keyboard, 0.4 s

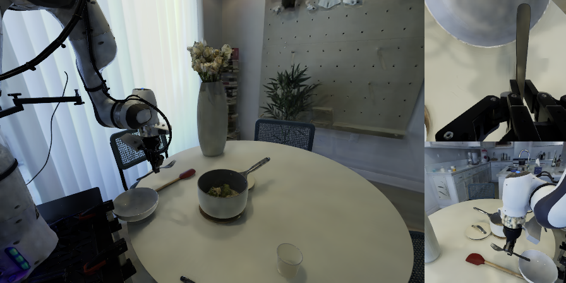R -254 455 773, 1 100 1, -70 0 72, 9. Camera 584, -1 39 92, 100 2 0

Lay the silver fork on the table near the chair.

> a29 f33 w95 e1 x9
